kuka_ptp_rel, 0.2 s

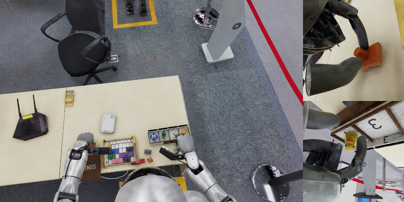R joints -6 -12 33 -83 72 -4 24, 395 -162 79, 21 8 -97, 92 33 23, 31, tips -51 146 34, -14 180 84, -19 120 31, -40 123 35, -59 115 34. L joints -21 20 -16 -69 -67 -35 5, 428 350 23, -14 21 -97, -99 5 15, 19, tips 45 -120 83, 40 -147 118, 16 -111 61, -1 -116 67, -23 -112 66. Camera 35 -6 1305, 46 -1 -89, -6 -100 -2

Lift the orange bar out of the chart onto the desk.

R: GRIP(33.3)
L: PTP_REL {A1 0.93, A2 0.89, A3 1.18, A4 -5.81, A5 1.07, A6 -4.78, A7 1.26}
L: GRIP(24.3)
